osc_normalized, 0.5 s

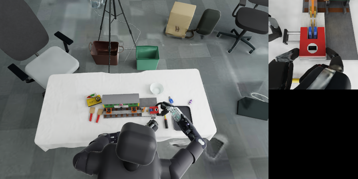R 417 -179 51, -8 61 -79, 99 13 0, 55, tips 17 4 126, 21 86 147, 6 39 86, -11 34 83, -29 33 81. L 331 -147 45, 92 -7 -38, 11 -90 42, 0, tips -34 22 128, -30 57 142, -11 34 85, 6 36 82, 22 39 80. Camera -10 -12 1197, 46 2 -89, 7 -100 2

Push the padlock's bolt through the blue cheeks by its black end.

[0.000, 0.000, 0.000, 0.000, 0.000, 0.000, 0.84, 0.000, 0.000, 0.000, 0.000, 0.000, 0.000, 0.000, 0.000, 0.000, 0.000, 0.000, 0.000, 0.000, 0.000, 0.000, 0.057, 0.007, -0.002, 0.000, 0.000, 0.000, 1.00, 0.000, 0.000, 0.000, 0.000, 0.000, 0.000, 0.000, 0.000, 0.000, 0.000, 0.000, 0.000, 0.000, 0.000, 0.000]
